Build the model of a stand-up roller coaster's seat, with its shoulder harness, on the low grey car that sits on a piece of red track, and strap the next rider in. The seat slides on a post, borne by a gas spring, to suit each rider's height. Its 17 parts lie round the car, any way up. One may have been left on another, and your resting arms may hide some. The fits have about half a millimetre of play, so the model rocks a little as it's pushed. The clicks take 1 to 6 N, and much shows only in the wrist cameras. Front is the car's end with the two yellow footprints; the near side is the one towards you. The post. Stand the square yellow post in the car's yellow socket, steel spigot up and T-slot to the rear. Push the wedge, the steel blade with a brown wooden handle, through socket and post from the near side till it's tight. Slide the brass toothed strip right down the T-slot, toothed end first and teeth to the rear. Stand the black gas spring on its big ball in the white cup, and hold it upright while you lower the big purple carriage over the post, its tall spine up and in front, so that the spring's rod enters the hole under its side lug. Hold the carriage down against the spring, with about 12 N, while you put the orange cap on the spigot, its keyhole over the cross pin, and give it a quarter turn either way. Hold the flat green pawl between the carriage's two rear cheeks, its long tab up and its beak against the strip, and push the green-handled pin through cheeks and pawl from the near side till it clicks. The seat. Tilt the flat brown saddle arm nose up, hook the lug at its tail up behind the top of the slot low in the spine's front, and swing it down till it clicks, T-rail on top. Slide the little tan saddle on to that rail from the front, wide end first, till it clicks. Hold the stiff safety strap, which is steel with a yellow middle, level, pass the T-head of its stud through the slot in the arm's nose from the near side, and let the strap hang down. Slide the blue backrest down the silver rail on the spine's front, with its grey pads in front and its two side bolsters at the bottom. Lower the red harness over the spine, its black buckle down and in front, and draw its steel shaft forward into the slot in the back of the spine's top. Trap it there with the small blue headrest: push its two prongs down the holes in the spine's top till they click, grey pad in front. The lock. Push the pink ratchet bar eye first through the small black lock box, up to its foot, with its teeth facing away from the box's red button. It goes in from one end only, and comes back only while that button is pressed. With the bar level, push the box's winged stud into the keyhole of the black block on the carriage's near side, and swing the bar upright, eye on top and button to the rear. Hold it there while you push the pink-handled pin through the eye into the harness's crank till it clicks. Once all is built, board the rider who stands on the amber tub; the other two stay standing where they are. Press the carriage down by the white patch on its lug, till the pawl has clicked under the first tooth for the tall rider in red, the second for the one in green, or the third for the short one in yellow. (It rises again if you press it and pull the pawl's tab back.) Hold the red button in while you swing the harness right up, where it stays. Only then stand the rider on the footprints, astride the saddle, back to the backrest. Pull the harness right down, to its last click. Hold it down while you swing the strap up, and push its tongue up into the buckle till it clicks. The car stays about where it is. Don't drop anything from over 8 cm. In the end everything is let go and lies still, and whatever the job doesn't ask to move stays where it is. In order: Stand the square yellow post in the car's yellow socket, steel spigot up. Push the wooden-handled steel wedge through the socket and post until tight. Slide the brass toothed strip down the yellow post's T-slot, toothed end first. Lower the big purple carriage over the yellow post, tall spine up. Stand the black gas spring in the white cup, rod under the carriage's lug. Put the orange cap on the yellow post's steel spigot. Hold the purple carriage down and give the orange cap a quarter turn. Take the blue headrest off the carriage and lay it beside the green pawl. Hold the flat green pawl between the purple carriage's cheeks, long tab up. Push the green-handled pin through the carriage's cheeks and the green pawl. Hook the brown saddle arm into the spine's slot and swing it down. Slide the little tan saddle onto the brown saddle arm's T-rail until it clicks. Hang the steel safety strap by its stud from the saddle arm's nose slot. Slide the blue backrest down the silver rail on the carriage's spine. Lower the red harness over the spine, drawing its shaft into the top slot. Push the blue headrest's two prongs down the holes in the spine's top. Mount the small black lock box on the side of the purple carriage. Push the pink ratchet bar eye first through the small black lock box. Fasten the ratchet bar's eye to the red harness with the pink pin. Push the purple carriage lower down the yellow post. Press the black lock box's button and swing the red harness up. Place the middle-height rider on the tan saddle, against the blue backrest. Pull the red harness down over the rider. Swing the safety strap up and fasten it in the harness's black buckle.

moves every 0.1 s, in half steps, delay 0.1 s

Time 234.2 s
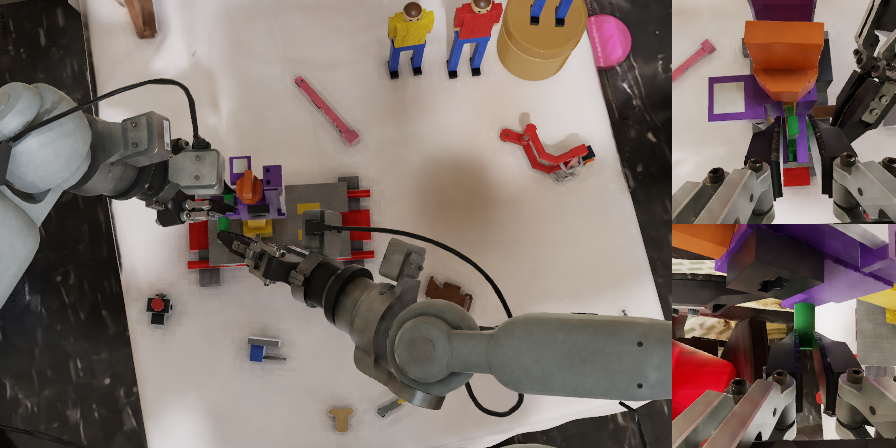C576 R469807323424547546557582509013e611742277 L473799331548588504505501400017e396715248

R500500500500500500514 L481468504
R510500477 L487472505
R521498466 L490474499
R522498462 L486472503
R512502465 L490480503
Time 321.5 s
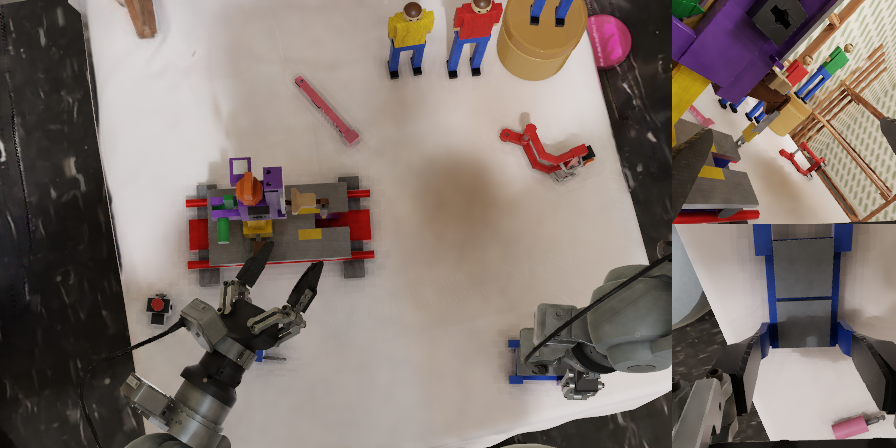C576 R572836290500600500502500600056e631687298 L492804321553497585556426462099e411743209

R502458498
R498448502e511456495
R494448503e504454502
R496468504
R496488504
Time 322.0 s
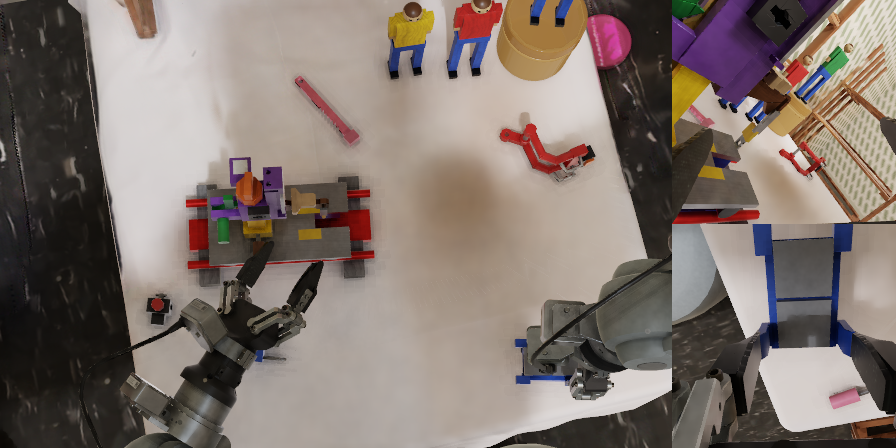C576 R572826289501600500502500600056e633681297 L492804321553497585556426462099e410743209

hold
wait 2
R481486510497498510490 L487474493504500496500
R462474520496498520490 L473448485509500491500
R467476527500498518490 L475452487507500493500
R467476525498498518490e500468500 L474454483507500493500e494490455
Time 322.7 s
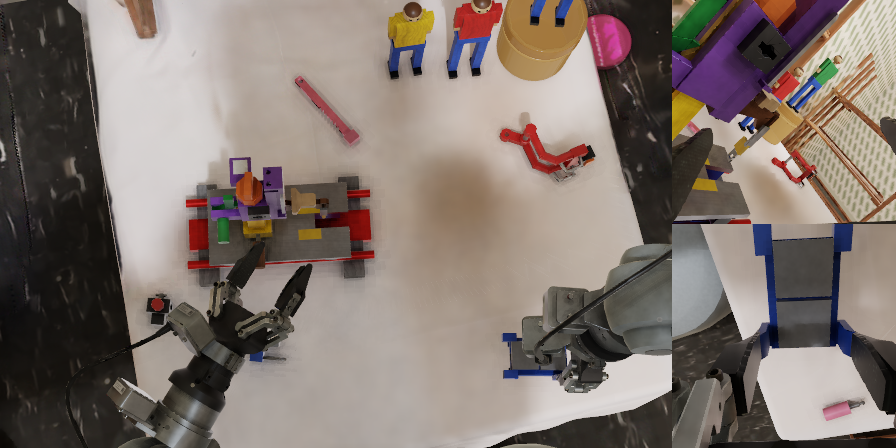C576 R567822291491600498501502600056e634677295 L488798318553492584553426459099e408741206

R459470524496498522490e500466500 L466446477509500491500e497488445
R458464534498496524490 L454446473509498491500
R476478524499498514490 L469464485505498492500
R476478524499500514490 L470464483505500492500
R462470522496498522490 L462456476507502491500e496486459
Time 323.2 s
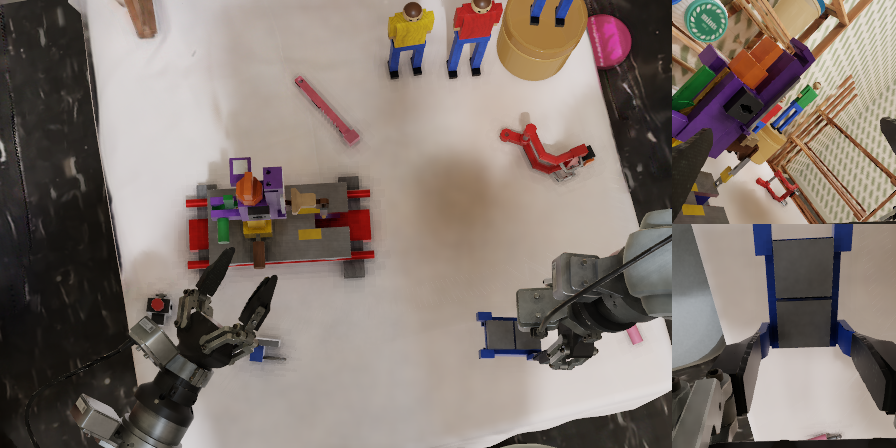C576 R558816295475596493498507600056e636673293 L480786313552483583548425454099e406737197

R456464534496496524490 L451452471509500491500e497482453
R473478527499498514490 L466468483507498495500
R467472531500498518490 L476474502505500494500
R453462528495498526490 L476466516507500491500
R456464536498498524490 L478470518509500493500e513512493
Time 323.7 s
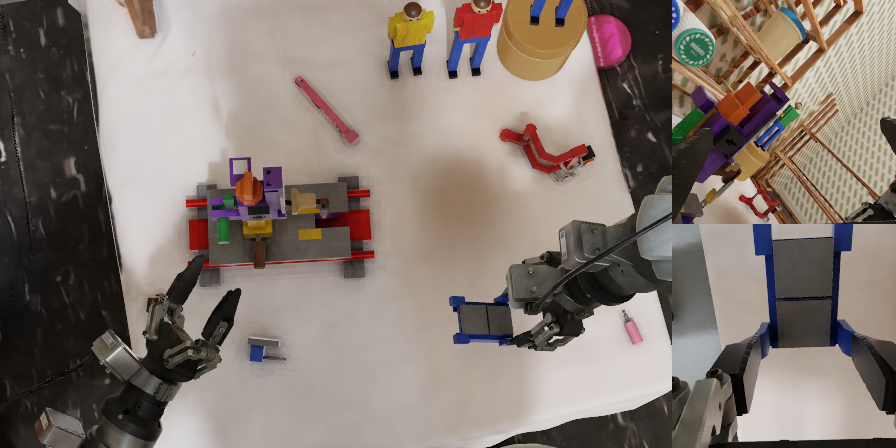C576 R548808300457589487493511599056e637671292 L472777311551474582542425450099e405735192

R456464536498498524490 L487486513e515512489
R450458533495498528490 L494498503
R459464532498498524490
R461466532498498524490
R453460530495498528490
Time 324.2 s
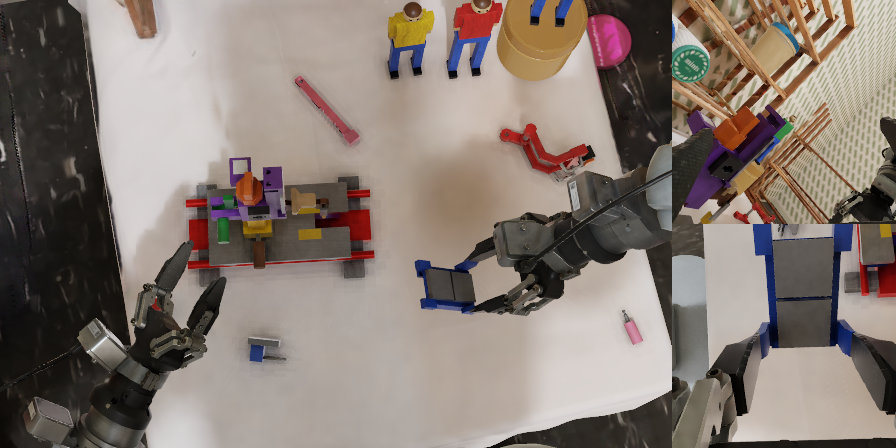C576 R536798307438577483489512599056e636672293 L470775312551472581542425448099e407736191

R459466530496498524490e493516511 Le511506489
R459468530498498522490e491520513 Le513508487
R451462531497498528490
R455464528498498524490
R459468530498500524490
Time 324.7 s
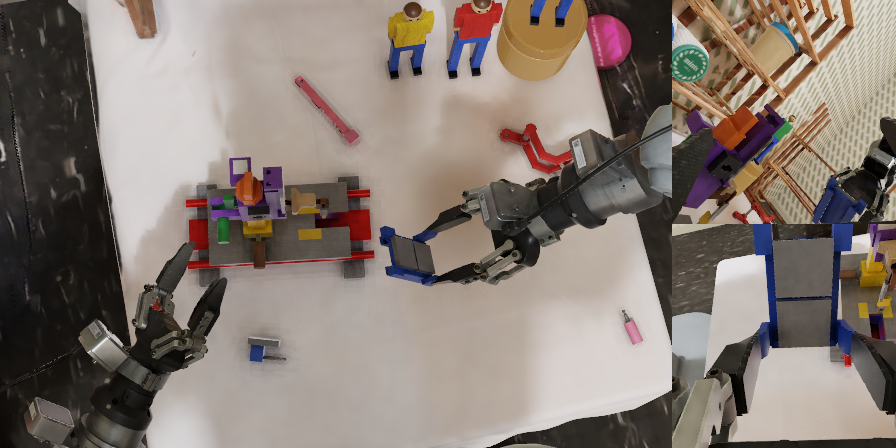C576 R525788313423560479484513598056e633676297 L470776312551471581541425448099e408737190

R451462529499502528490
R459470526500502524490
R457468526498502524490
R451464531499502528490 Le511506489
R455468528500502524490e487540509 Le513506487
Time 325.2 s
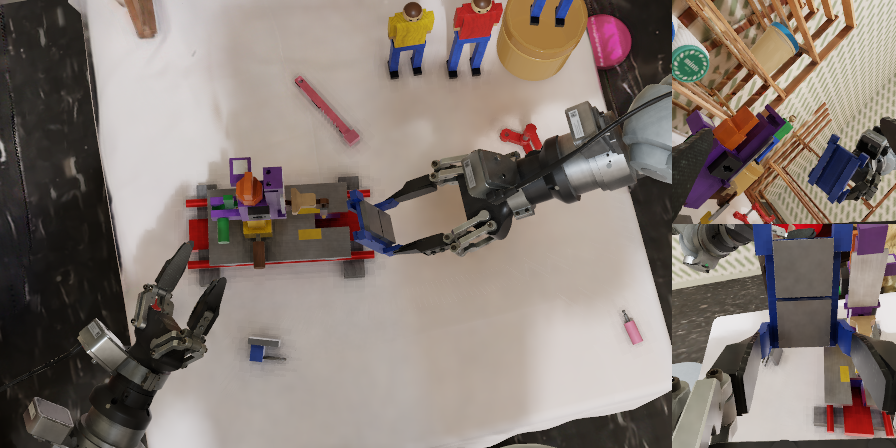C576 R513778320410539480483510598056e628681302 L470776312551472581541426448099e408737189

R455472526500504522490e492546503
R447466533501508526490
R451470527502506524490
R453480524502508520490
R457484524504510519490e493552493
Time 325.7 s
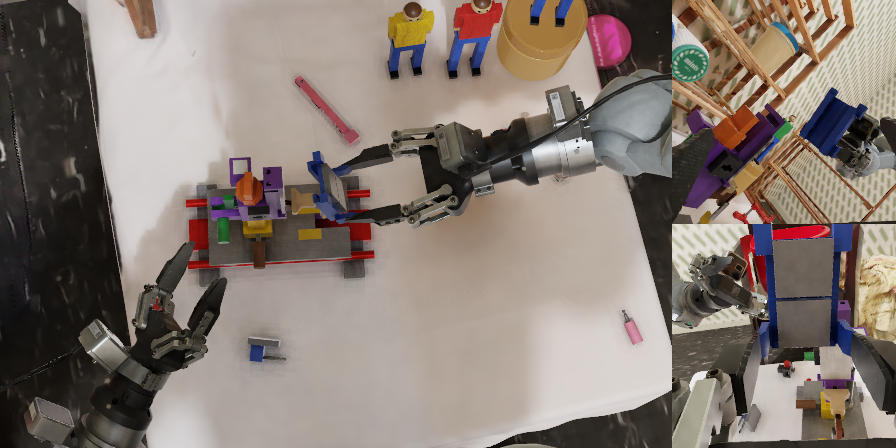C576 R501771327403520485486506599056e624691304 L470775312551472581542425448099e409738188

R460486520504508519490e497558488
R468488521502508516490
R478494516501506510490
R483500510501504508490
R485506509501504508490e502542482 Le509504491
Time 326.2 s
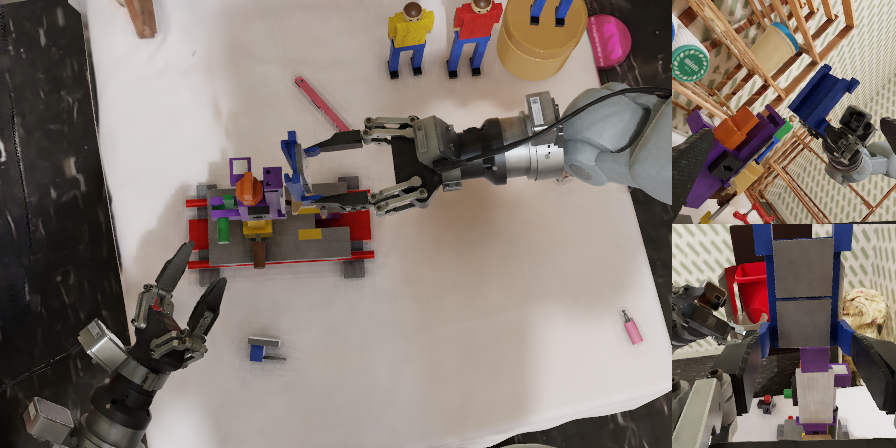C576 R494769330401510490490503599056e622699304 L470776312551472581541425448099e410738188

R485510507501504506490e504550476 Le509506491
R487508507501506506490
R489506509501506506490
R487506507501504508490
R489506507501502506490e498542480
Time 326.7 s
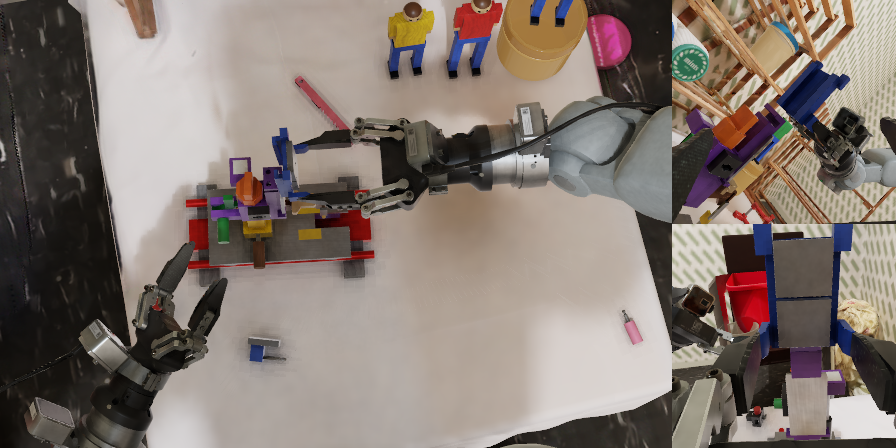C576 R491771331400504494494501600056e621707301 L470776312551472581541425448099e411738187

R493504505e504532478
R499498506
R500498504
hold
hold
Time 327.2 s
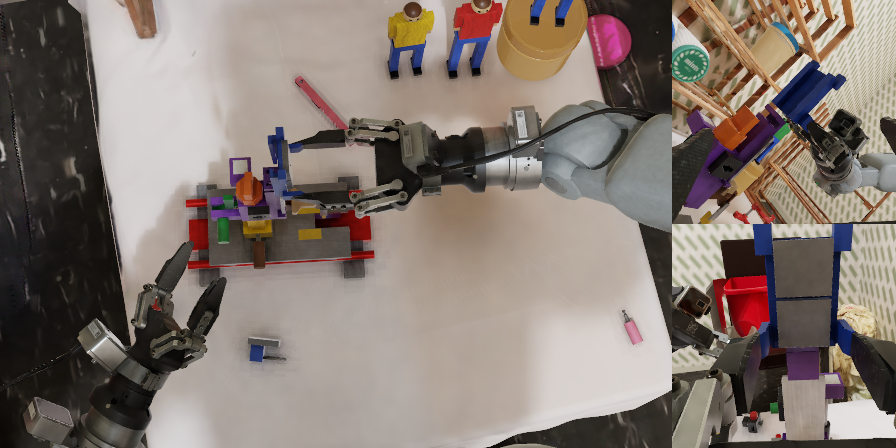C576 R490772332400503494494501600056e621713299 L470776312551472581541425448099e411738187

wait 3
R500502498502500504490
R500502496503500508490
R500506496501500506490e500532480
R500506498e505532474
R502504502
R500502500
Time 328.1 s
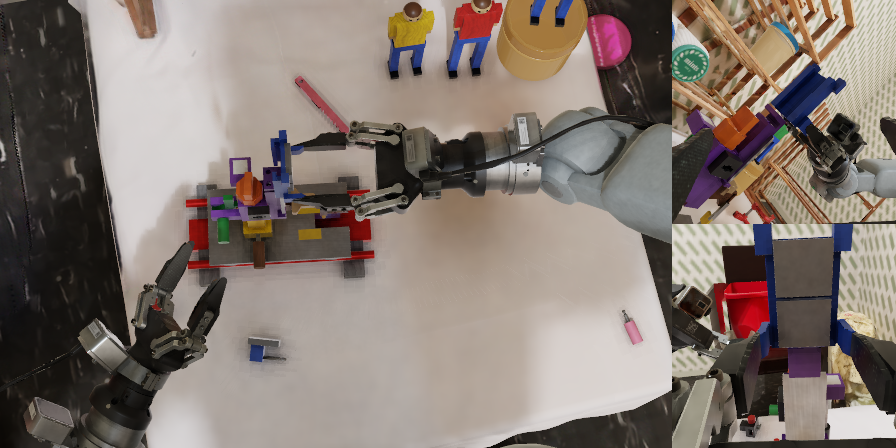C576 R490773331400499494494499600056e620717295 L470776312551472581541425448099e411738187

R500504500
R498504500e502526478
R498504500e503532472
R500504502
R500504500
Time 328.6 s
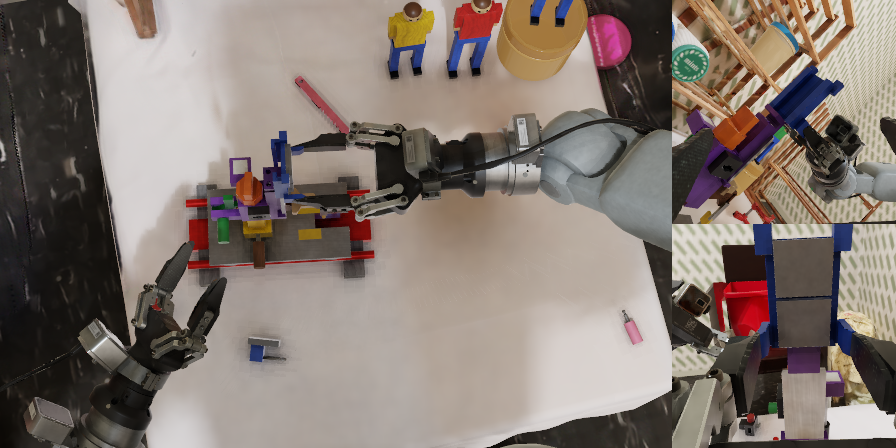C576 R490774331400499494494499600056e621721292 L470776312551472581541425448099e411738187

R500504498
Re499516486
Re499516486
hold
hold
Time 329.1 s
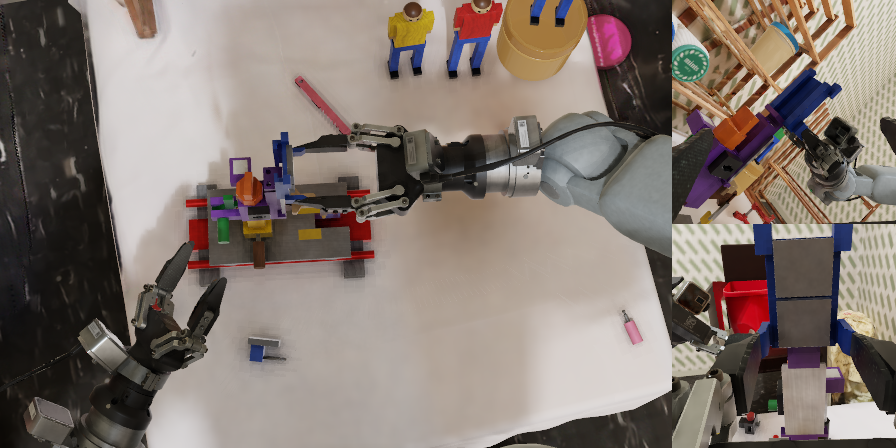C576 R490774331400499495495499600056e621723290 L470776312551472581541425448099e411738187

hold
hold
R498514500
R498528500
R500538502
R500540502e480542478
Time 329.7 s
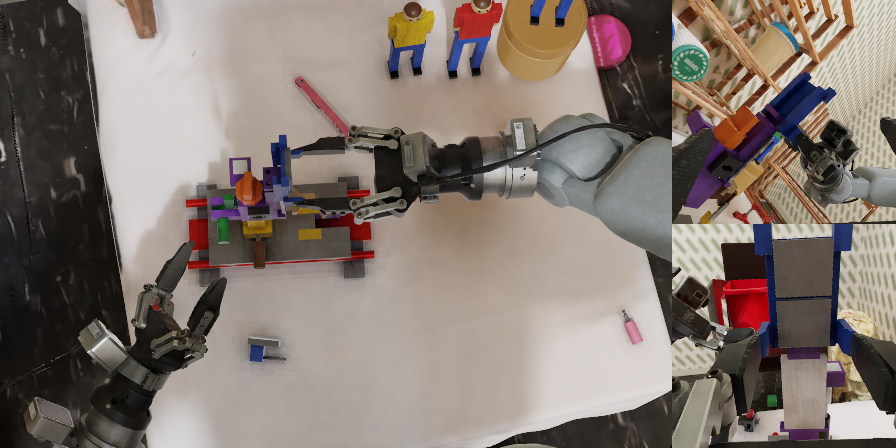C576 R490778331400499494494499600056e618726290 L470776312551472581541425448099e411738187

R500540502e479548472
R502538502
R502538502
R500538502
R500538502e472540477
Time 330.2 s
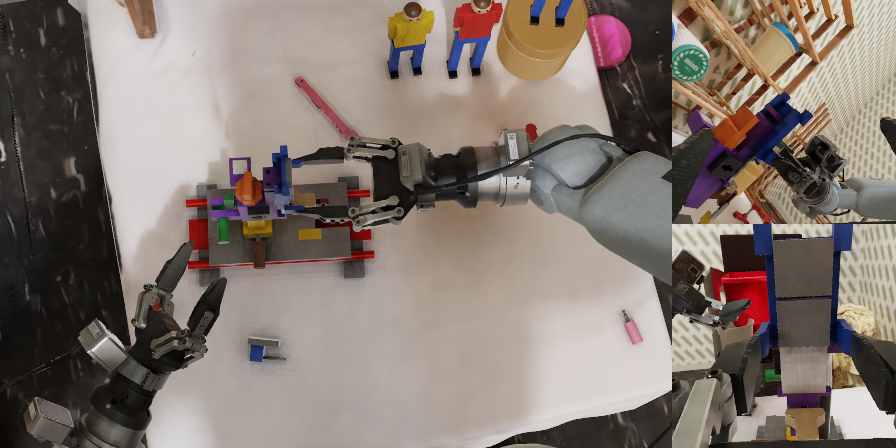C576 R489788332400499494494499600056e613734286 L470776312551472581541425448099e411738187

R500534502e475542471
R502524502
R502520502
R502516502
R500516502e482524482
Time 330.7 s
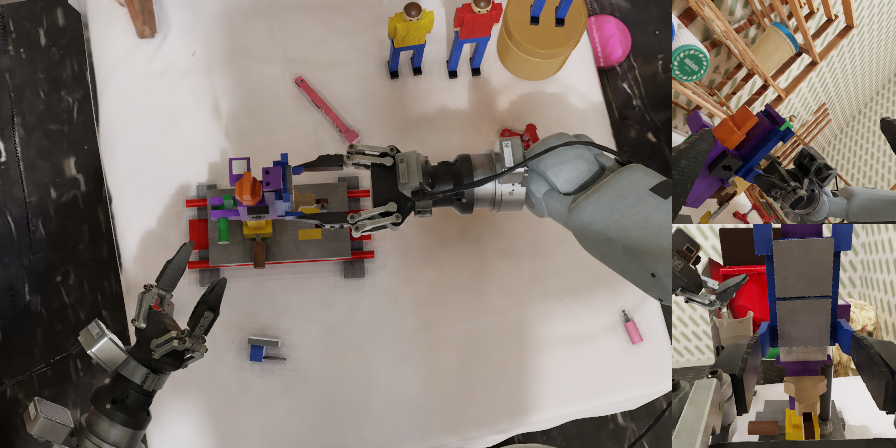C576 R489794332400499494494499600056e609740283 L470776312551472581541425448099e411738187

R500514502e480528476
R500510502
R502510500
R502510500
R502508500e489512489
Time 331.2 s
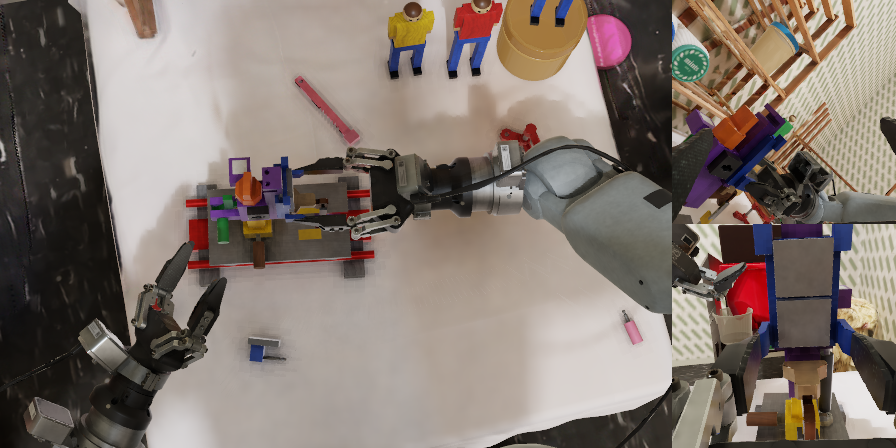C576 R489796332400499494494499600056e606744280 L470776312551472581541425448099e411738187

R502506500e491512489
R502504500
R502504500
R500504500
R500504498
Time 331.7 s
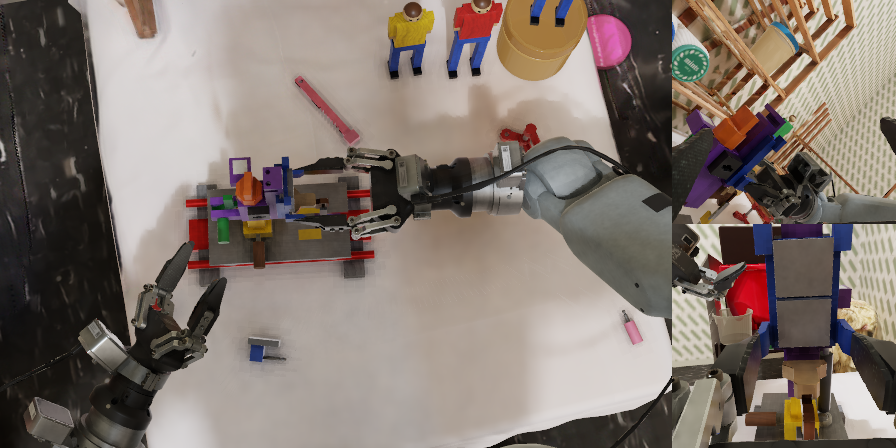C576 R489796332400498494494499600056e605745278 L470776312551472581541425448099e411738187

R500504498
R500504500
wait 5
R500502500
R500500500
R500500500500500500520
R500500500500500500520e497508490
R500500500500500500517e497506490
R498492504500502502506
R498492502
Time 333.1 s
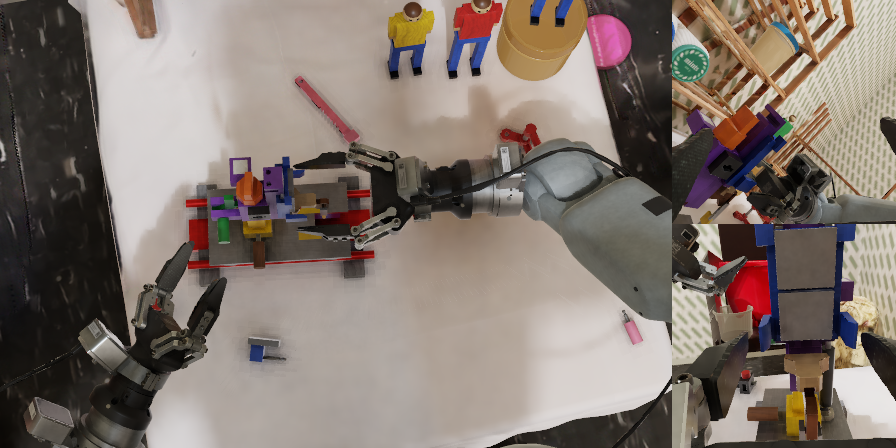C576 R489797332400499495495500600074e605746277 L470776312551472581541425448099e411738187

R500494500
hold
hold
R516498502
R528500501
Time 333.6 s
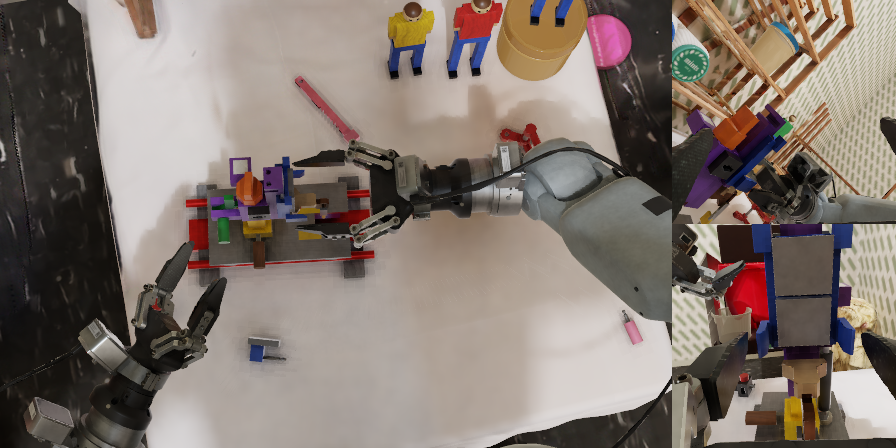C576 R490796331400499494494500600074e605746277 L470776312551472581541425448099e411738187

R534502503
R522502502e500510482
R516502502e494514479
R514500505
R516502504
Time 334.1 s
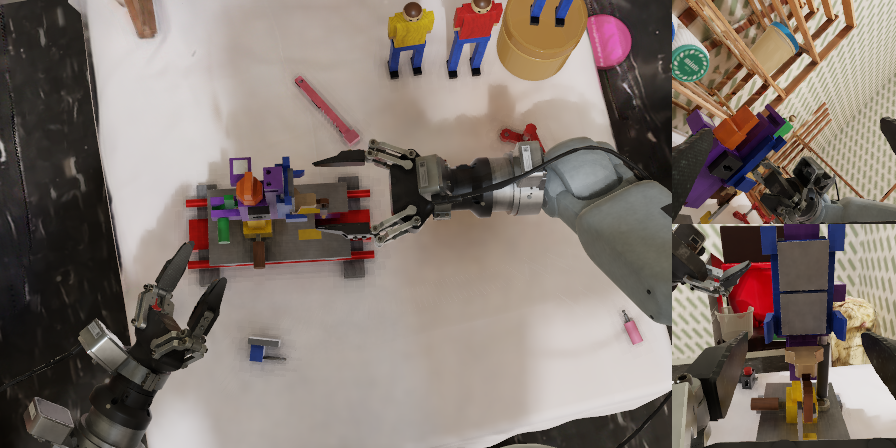C576 R496797332400499494494499600074e607746274 L470776312551472581541425448099e411738187

R516502502
R518502502
R518500502e497506488
R512500503e495508489
R504500502
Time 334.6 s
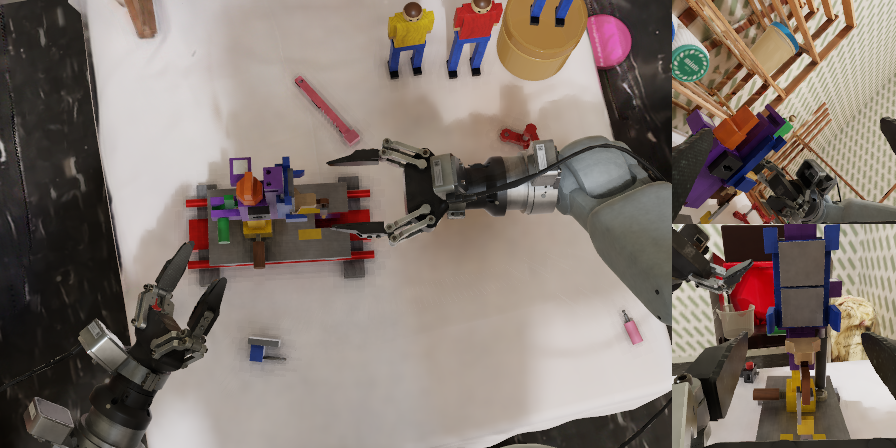C576 R500797332400499495495499600074e608746272 L470776312551472581541425448099e411738187

hold
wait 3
R511516509496510496493
R524530516493518489493
R544536520489524485486
R554532525490528483489e549488447
